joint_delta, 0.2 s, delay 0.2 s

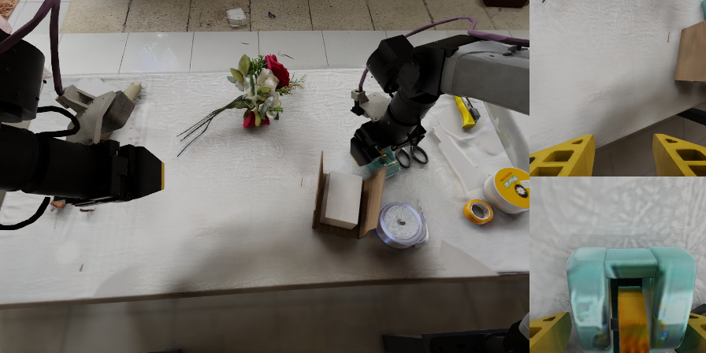R joints 18 120 89 -59 0 -4, 375 -189 28, 1 -1 -100, 38 -92 1, 66. L joints -4 73 68 -68 28 -5, 247 214 193, 22 -49 -84, -11 -87 48, 38. Camera 71 76 556, 44 -5 -90, -6 -100 3

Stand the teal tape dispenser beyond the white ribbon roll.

R501491525462501508502 L500500500500500500501
